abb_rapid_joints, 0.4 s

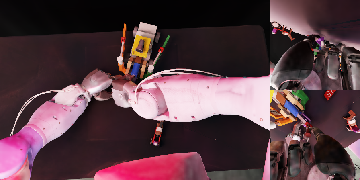R joints 118 -11 -48 101 -112 3 -10, 411 27 117, 42 -15 -89, -37 -93 -1, 16, tips -49 -76 197, -45 -100 197, -28 -75 101, -8 -76 93, 11 -84 84. L joints 66 -33 -15 59 -82 -32 32, 452 52 18, -4 -67 -74, 89 -36 28, 13, tips -44 84 192, -44 105 191, -28 79 97, -7 80 91, 12 87 82. Camera 240 24 946, 20 -2 -98, -11 -99 0
T_ROB_R: MoveAbsJ [118.0,-11.4,-48.1,101.2,-112.2,2.8,-10.0], vmax, fine, tool0;
T_ROB_R: g_MoveTo 16.3;
T_ROB_R: Set_thumb [-48.6,-76.0,196.7];
T_ROB_R: Set_index [-45.3,-99.9,196.5];
T_ROB_R: Set_middle [-28.2,-74.6,100.9];
T_ROB_R: Set_ring [-8.3,-75.7,92.6];
T_ROB_R: Set_little [11.3,-83.9,83.7];
T_ROB_L: MoveAbsJ [65.6,-32.6,-14.9,59.2,-82.5,-31.6,32.3], vmax, fine, tool0;
T_ROB_L: g_MoveTo 13.0;
T_ROB_L: Set_thumb [-44.2,84.3,191.9];
T_ROB_L: Set_index [-43.5,105.1,190.8];
T_ROB_L: Set_middle [-27.6,78.8,96.6];
T_ROB_L: Set_ring [-6.9,80.2,90.7];
T_ROB_L: Set_little [12.4,86.7,82.2];

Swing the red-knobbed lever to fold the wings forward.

T_ROB_R: MoveAbsJ [117.8,-11.1,-48.0,101.8,-112.0,3.1,-10.9], vmax, fine, tool0;
T_ROB_R: g_MoveTo 16.0;
T_ROB_L: g_MoveTo 0.0;
T_ROB_L: Set_middle [-27.8,78.9,96.4];
T_ROB_L: Set_ring [-6.9,80.1,90.8];
